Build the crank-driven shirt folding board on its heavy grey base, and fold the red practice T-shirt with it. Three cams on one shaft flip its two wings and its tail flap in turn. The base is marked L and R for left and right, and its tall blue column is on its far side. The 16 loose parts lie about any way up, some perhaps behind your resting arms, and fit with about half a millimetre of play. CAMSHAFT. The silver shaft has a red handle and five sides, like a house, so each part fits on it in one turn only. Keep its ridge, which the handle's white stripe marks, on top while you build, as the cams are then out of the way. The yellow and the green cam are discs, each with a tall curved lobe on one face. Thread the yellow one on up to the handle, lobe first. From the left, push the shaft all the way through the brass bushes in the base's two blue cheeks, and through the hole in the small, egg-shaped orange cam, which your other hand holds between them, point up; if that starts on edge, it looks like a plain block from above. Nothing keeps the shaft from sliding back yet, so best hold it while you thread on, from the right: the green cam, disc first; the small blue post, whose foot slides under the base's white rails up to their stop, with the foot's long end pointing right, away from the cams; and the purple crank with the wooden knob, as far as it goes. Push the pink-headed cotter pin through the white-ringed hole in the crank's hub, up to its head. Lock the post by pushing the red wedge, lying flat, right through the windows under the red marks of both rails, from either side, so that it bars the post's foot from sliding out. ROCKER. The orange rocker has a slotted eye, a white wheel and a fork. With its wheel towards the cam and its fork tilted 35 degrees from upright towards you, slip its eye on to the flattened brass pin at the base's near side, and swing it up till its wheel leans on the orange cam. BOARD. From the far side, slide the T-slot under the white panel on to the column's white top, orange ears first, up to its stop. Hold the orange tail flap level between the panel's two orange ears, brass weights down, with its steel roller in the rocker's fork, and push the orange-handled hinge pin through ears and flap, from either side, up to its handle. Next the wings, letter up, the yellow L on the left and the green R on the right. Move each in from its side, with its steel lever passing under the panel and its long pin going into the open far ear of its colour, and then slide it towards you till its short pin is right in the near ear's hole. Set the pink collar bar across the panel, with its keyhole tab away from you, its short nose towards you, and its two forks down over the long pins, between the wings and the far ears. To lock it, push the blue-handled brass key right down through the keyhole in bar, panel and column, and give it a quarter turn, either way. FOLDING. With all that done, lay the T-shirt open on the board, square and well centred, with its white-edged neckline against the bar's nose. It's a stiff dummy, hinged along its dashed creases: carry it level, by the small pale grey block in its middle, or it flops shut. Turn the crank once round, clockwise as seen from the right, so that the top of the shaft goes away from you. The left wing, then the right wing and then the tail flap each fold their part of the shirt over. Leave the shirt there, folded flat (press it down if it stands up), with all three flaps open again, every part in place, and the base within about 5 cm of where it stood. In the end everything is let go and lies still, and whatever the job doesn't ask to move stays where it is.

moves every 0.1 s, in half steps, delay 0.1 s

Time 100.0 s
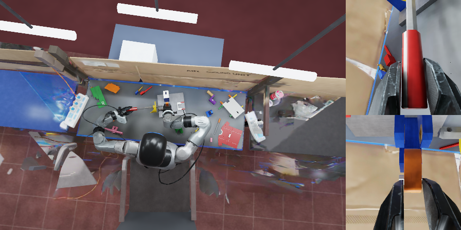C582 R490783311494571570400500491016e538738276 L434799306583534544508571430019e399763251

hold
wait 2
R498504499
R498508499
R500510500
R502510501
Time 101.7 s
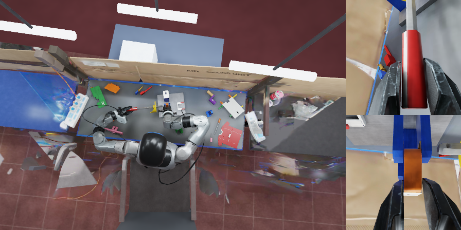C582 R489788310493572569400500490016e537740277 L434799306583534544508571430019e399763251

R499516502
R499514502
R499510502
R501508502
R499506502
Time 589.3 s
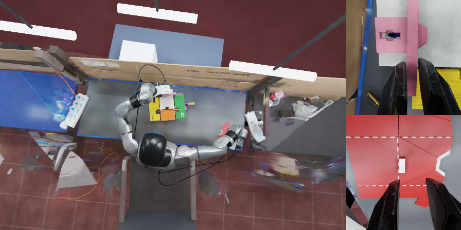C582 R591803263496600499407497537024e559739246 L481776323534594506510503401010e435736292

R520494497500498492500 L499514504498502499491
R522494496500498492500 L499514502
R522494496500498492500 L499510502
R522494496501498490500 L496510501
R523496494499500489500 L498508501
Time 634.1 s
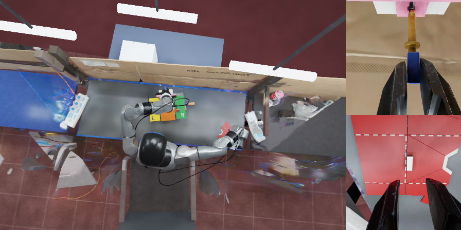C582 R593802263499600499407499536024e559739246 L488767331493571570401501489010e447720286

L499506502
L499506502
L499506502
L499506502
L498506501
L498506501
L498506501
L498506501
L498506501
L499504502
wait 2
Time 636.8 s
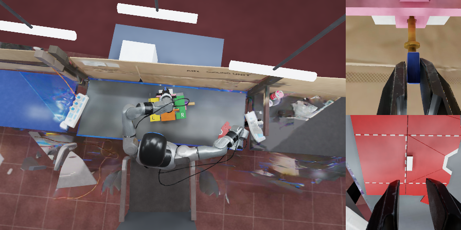C582 R593802263499600499407499536024e559739246 L488771331492571570401500488010e449722288

L500508500
L498508499
L498510499
L500506500
L500508500
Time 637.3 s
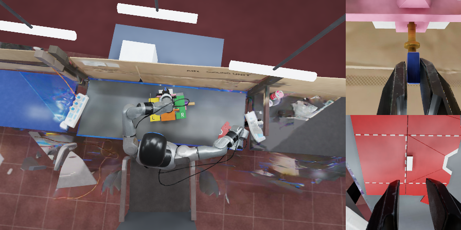C582 R593802263499600499407499536024e559739246 L488773331492571570401500488010e449722288

L500508500
L498510499
L498514499
L500500500
hold
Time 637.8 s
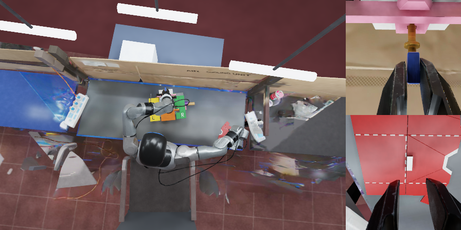C582 R593802263499600499407499536024e559739246 L488773331491570570401500488010e449722288

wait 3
L500504500
L501506498498500499490
L501508498
L501510496
L501510496496500499490
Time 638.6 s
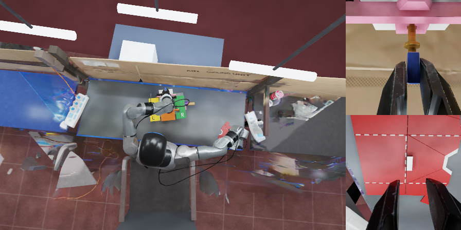C582 R593802263499600499407499536024e559739246 L488773331491571570401499488010e449722288

L502512494
L500512492
L498512491496502501490
L498514493
L496514493495502503490
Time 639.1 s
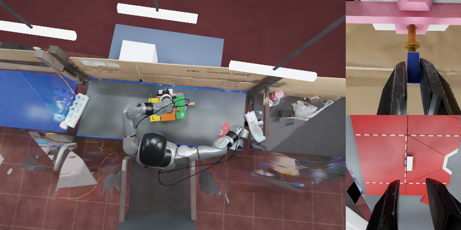C582 R593802263499600499407499536024e559739246 L488773331492571570401500488010e449723288

L498516493494502505490
L500510494495502503490
L500510494
L500508494
L500508494
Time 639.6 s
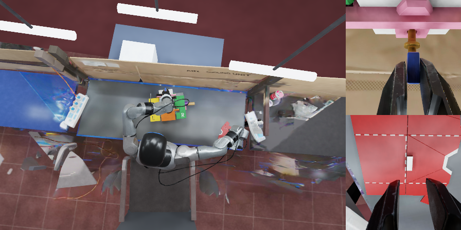C582 R593802263499600499407499536024e559739246 L488774331492572569401500488010e449723288

L500508494
L500508494
L500506494
L500506494
L500506494
L500506494
L500506494
L500506494
L500506494
L499504498499500502490
L500504500502500501490
L500506500
L500510500
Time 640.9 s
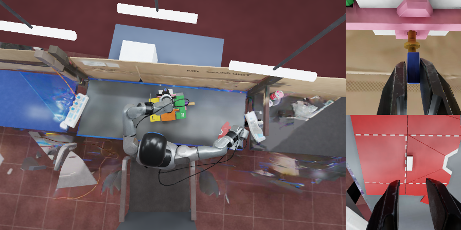C582 R593802263499600499407499536024e559739246 L488775331492572569401501487010e449723289

L500512500
L500512500
L500510500
L498510499499502502490
L499512498
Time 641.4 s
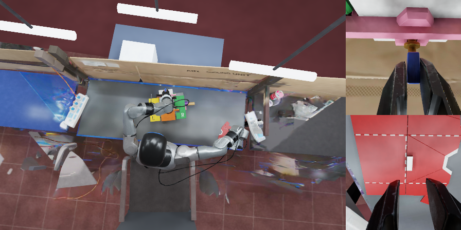C582 R593802263499600499407499536024e559739246 L488777331492572569401501487010e449724289

L499514498
L499512498499502504490
L499510498
L499510498
L499510496
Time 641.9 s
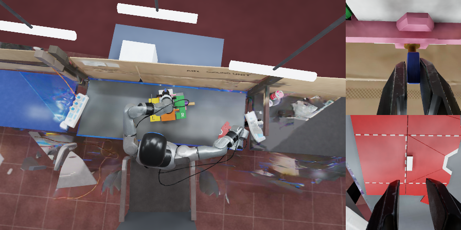C582 R593802263499600499407499536024e559739246 L488778331492572569401501487010e448725289

L499510496
L499510496
L499510496
L499510496
L499510498
L501502502499516502490
L505496506504532501490
L505496506504542501490
L503498503504544501490
L504498501504546501490
L504498501504546501490
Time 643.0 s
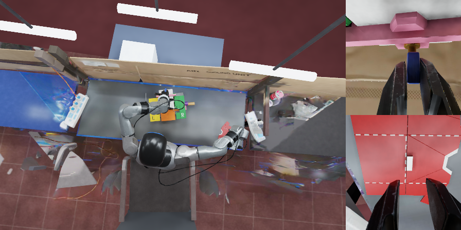C582 R593802263499600499407499536024e559739246 L488778331511572569401502514010e442723288

L506500500503546503490
L506500500503546503490
L504500501503546503490
L504500499504546501490
L504500499504546501490
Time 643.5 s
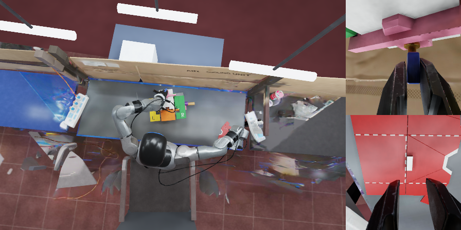C582 R593802263499600499407499536024e559739246 L489778330532572562411502545010e435722287

L502500501504546501490
L504500499503546503490
L502500499503546503490
L502500499503546503490
L501500498501546502490
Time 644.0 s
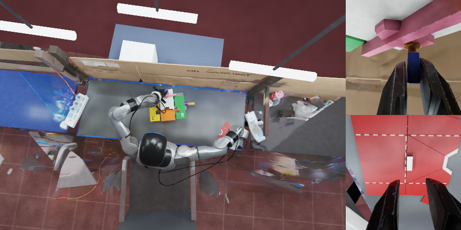C582 R593802263499600499407499536024e559739246 L489778330551571549430501571010e431722286

L501500498501546502490
L501502498502544501490
L501500498502544501490
L501500496502546501490
L499500496501546502490
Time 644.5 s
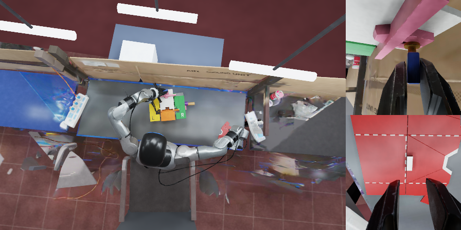C582 R593802263499600499407499536024e559739246 L489778329564571530456502590010e431724286

L498500499503546503490
L499500498503546503490
L496500499504546501490
L497500497503532503490
L498500499503516503490
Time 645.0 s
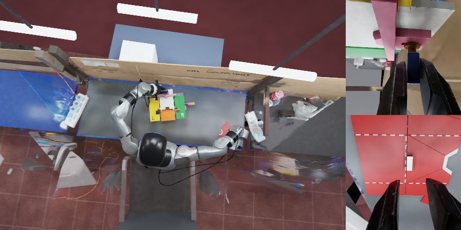C582 R593802263499600499407499536024e559739246 L490778329571570509485502599010e433727288

L498500501503506503490
hold
hold
hold
hold
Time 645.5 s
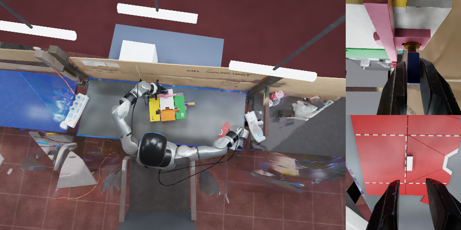C582 R593802263499600499407499536024e559739246 L490778328570571508487501599010e433727289

hold
hold
hold
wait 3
L500500500499498498517
L500500500499496498517
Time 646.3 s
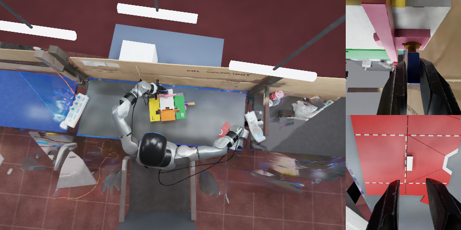C582 R593802263499600499407499536024e559739246 L489778328570571508488501599012e433727289

L490488497499496498513
L485470496
L473456494
L467450491
L471446508504492485500
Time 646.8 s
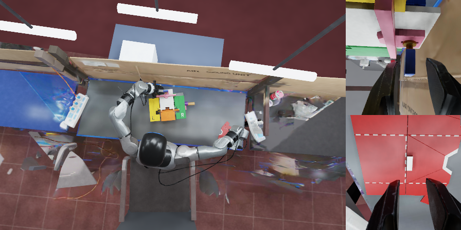C582 R593802263499600499407499536024e559739246 L484773328570571509485502599025e429725287

Re497490510 L479446523506484473500
R501510502501502498500e497494512 L486440533510478465500
R501522498 L489434537511476462500
R502534492 L488432536512476460500
R503534497 L488428534514478460500
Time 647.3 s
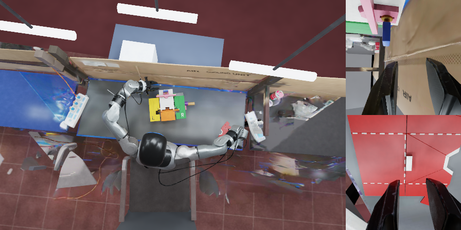C582 R593805263500600499407500537024e558739248 L477764335579556526468501595025e422725282

R504530501 L486424533514478460500
R503526503 L485424531515476461500
R503520505 L481422530515476461500
R503516503 L480420527515476461500
R501512502 L476416524517476461500
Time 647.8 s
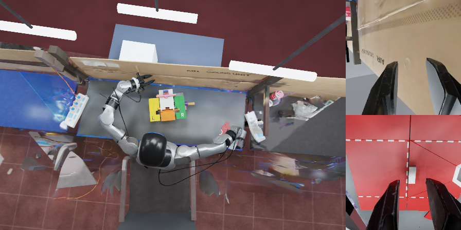C582 R593811263500600499407500536024e558744249 L470751343582533547450502586025e415727278

R501512502 L473414521517476461500
R501510502 L466416509515476463500
R501506502 L465418500514478465500
R504502501 L477432491512486472500
L487450480509494482500
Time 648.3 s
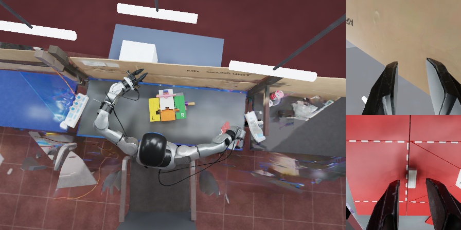C582 R593813263500600499407500536024e558745250 L461738347575511565434508575025e410728273

L490464470507496490500
L493472467506500495500
L499480468504502499500
R500502500 L501484475
L502484480503500497500
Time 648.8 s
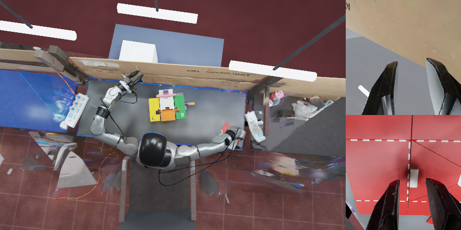C582 R593813263501600499407501537024e558745250 L457735341573507568432508573025e406729267

L503484482
L504482485
L504482485
L504480485505502497500
L503480484
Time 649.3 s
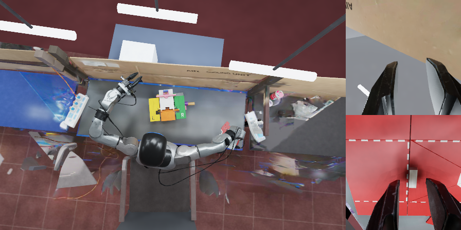C582 R593813263500600499407501537024e558745250 L455735339572508569431509571025e404730264

L506482487504502499500
L509482492504502499500
L510484495505502497500
L510484495505504497500
L510482495505504497500
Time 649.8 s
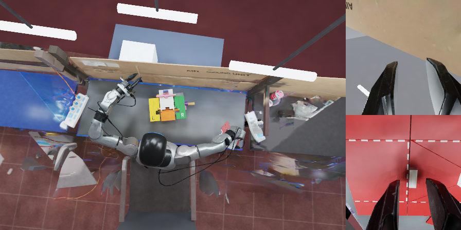C582 R593813263500600499407501537024e558746250 L455734338571508570430509571025e403730263

L508484494505504497500
L507484496505502497500
L507482496505502497500
L507482496505502497500
L507482496505504497500
L508482494505504497500
L507482496506502495500
L510482495505502497500
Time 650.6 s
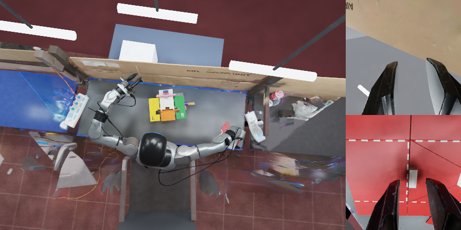C582 R593813263500600499407501537024e558746250 L455735338572509569430509571025e403730263

L510482495507502498500
L507484496505504497500
L508482494506504495500
L507482496506502495500
L507484496505502497500
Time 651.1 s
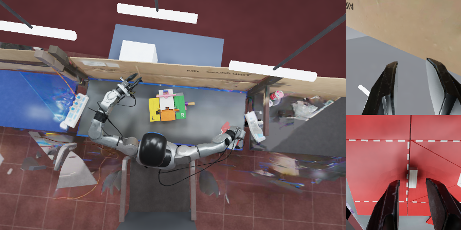C582 R593813263500600499407501537024e558746250 L455734338572508569430508571025e403730263

L507486496505502497500
L507486496505504497500
L507484496505504497500
R500504500 L507484496505502497500
R498508499 L507484496
R500506500 L507486496
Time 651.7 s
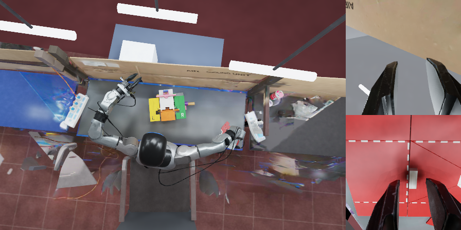C582 R593814263500600499407501537024e558746250 L455734338572508569430508571025e403730263

L507484496505504497500
L507484496505504497500
L507484496505502497500
L507486496
L509486496
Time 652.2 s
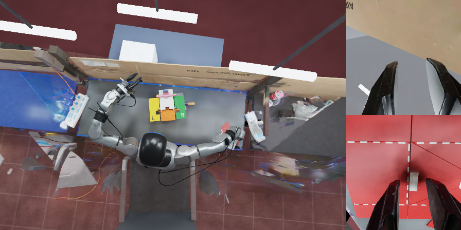C582 R593814263501600499407501537024e558746250 L455734338572508569430508571025e403730263

L510484495505504497500
L507484496505504497500
L507484496503504497500
L507484496505502497500
L507486496
L509484496505502497500
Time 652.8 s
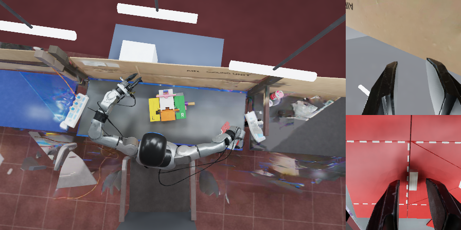C582 R593814263501600499407501537024e558746250 L455734338572508569430508571025e403730263

L509482496506504495500
L507484496506504495500
R498502499502500499476 L507484496505502497500
R498502499502500499476 L507484496
R496502499502500501488 L507486496
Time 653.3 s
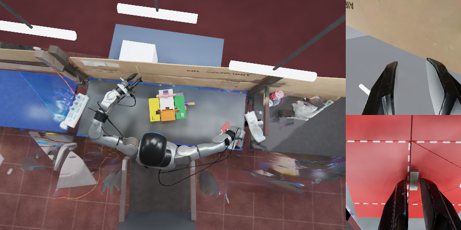C582 R593814263501600500407501537007e558746250 L455734338572508569430508571025e403730263

R496502501500500500493 L510484495503504497500
R496502501500500500493 L510484495505504497500
R496502501500500500493 L507484496505502497500
R496502501 L507482496506502495500
R496502501 L507482496506502495500
